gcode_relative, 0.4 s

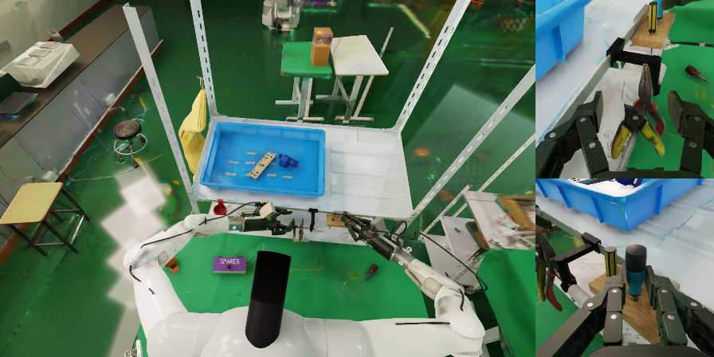R 516 -328 304, 76 62 -21, 64 -77 5, 20. L 511 -108 276, 31 -90 -31, -95 -30 -5, 65. Camera -117 1 1281, 65 1 -76, 4 -100 3

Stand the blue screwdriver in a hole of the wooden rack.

T1 G91 G1 X0.3 Y-0.4 Z-8.8 A0.0 B0.0 C0.0 S0.0
T2 G91 G1 X0.0 Y0.0 Z0.0 A0.0 B0.0 C0.0 S65.6
